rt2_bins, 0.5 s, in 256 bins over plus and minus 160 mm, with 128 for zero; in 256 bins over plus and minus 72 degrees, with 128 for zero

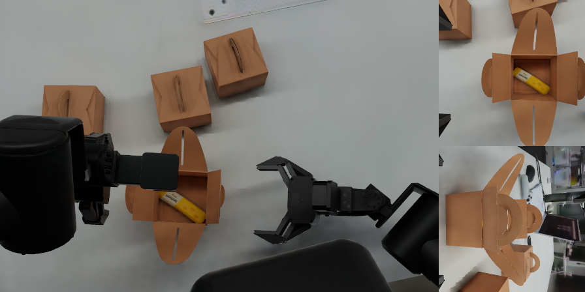R 211 -28 81, 24 92 -31, 97 -25 0, 107. L 275 194 216, 1 0 -100, -97 25 0, 90. Camera 148 39 1050, 17 -4 -98, -20 -98 0

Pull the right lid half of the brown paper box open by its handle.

0 127 126 134 128 128 128 0 132 143 129 128 128 128 39
